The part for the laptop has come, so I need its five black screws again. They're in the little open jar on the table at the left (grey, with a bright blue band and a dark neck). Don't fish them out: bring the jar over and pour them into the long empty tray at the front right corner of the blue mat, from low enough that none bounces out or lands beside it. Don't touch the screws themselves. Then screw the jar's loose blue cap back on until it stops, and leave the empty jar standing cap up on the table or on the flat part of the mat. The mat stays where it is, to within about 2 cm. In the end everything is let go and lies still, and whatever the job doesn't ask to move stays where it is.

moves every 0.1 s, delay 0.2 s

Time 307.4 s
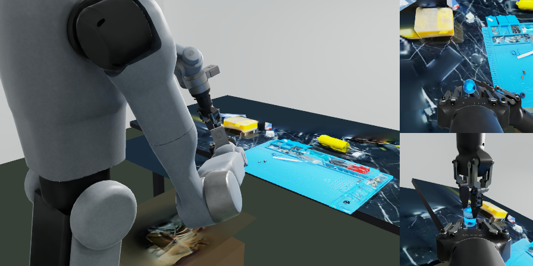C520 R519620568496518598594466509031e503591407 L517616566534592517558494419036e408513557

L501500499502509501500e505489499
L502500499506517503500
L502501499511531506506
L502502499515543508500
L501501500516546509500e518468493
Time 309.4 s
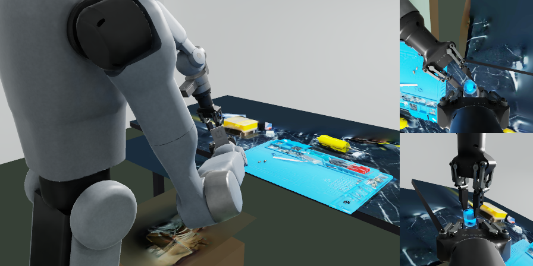C520 R519619568496517598594466509031e504591407 L518616567533593518423516562032e434478541

L500500497
L501500497
L501500497
L500500497
L500500497
L501500497
L501500498
L501500498
L501500498
L499497497499500500519
L498493497499500500519
L492481499500499500514
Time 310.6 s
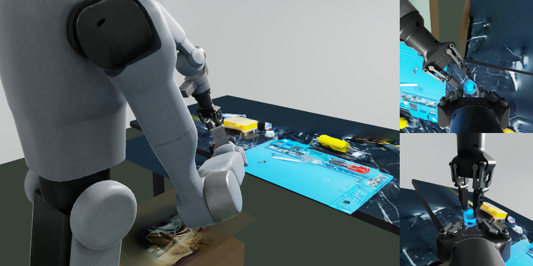C520 R519620568496517598594466509031e504591407 L518616567533593518423516562034e432478542

R499496500 L483472503e472484506
R499498500499500503490e511495498 L473472506e463483508
R500499501498500506490e513494499 L468477506
R502501501495500510490 L472485506
R502504501492500515490 L479491506
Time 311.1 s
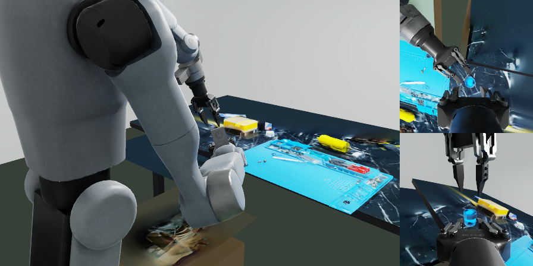C520 R519621568496519598595470510031e505591407 L512604564534593516423517562050e422472544

R503502502492500516490 L487497506
R502499503494500515490 L493500507
R502500503496500511490e509495505 L496502507
R503504502497501507490e510495504 L496502507
R503506500498500502490 L496501507
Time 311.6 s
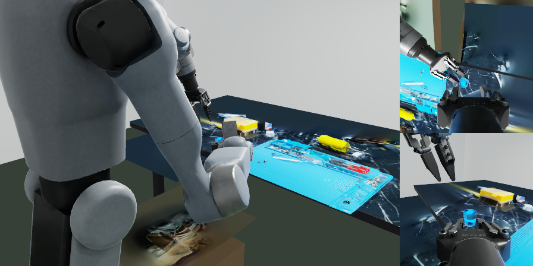C520 R519624568489530595599497512031e507590409 L506600564534593516423517562050e415468543

R501506499 L496501507
R501503500 L497501506
L499500504
L500500503
hold
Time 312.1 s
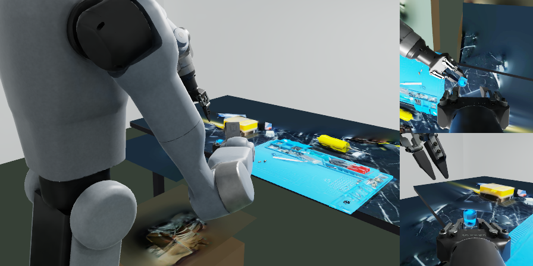C520 R520626568488532594599501512031e509588410 L505601565533593517423517562050e415468544

hold
hold
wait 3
R501499497500500500525
R501498495500500500525
R502493483500501500521
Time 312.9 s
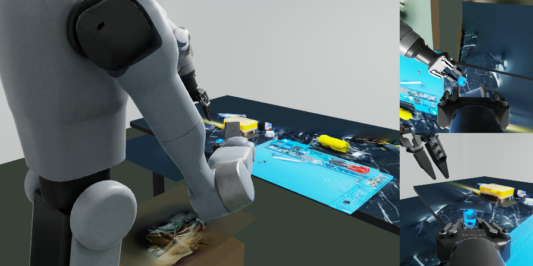C520 R520626568488532594599501512032e510588409 L505601566533593517423516561050e415468544

R504489472500501501506
R505481466e510496463
R505474465e511494462
R501477474
R499484484
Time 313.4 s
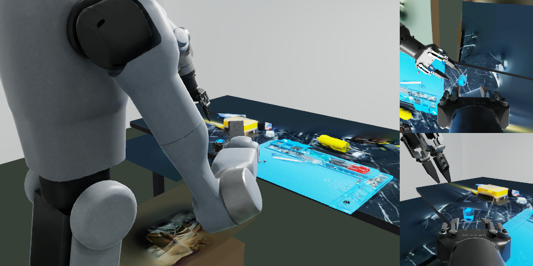C520 R522621557489532594599502511055e512588399 L505601566533593517423516561050e415468544

R499492493
R501497497
hold
hold
R501501499
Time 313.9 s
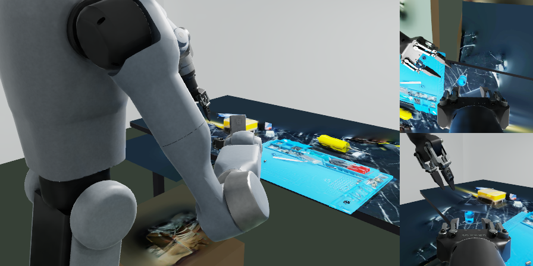C520 R522615551488531594599502512055e513586391 L505601566533593517423516561050e415468544

hold
hold
hold
hold
hold
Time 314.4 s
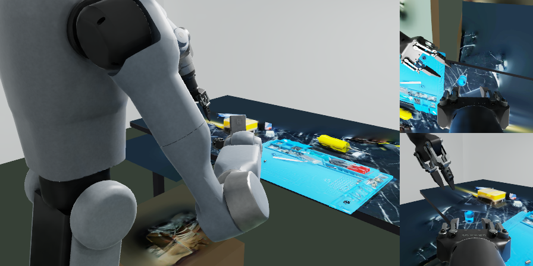C520 R522615551488531594599502512055e513586391 L505601566533593517423516561050e415468544

hold
hold
hold
hold
hold
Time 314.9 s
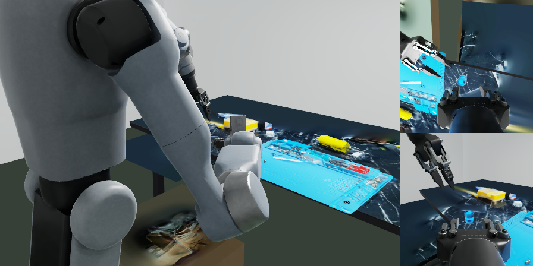C520 R522615551488531594599502512055e513586391 L505601566533593517423516561050e415468544

done
